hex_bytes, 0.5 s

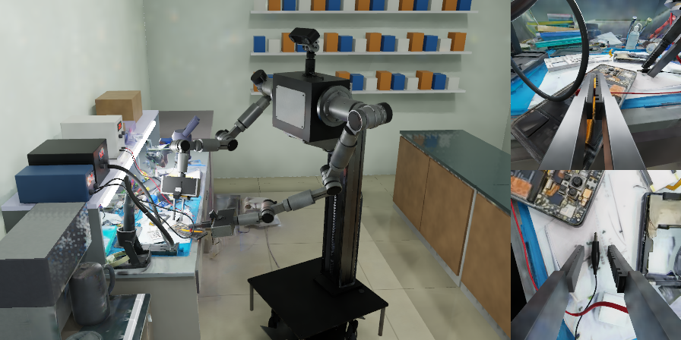R -329 843 1718, -8 91 -40, -98 -1 19, 26. L -253 827 1608, -98 17 7, 8 0 100, 2. Base. Camera 861, 0 34 94, 100 0 0

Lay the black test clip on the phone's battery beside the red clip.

8007F480A80A80A7FBF2381E7F980E803817803F88800800800
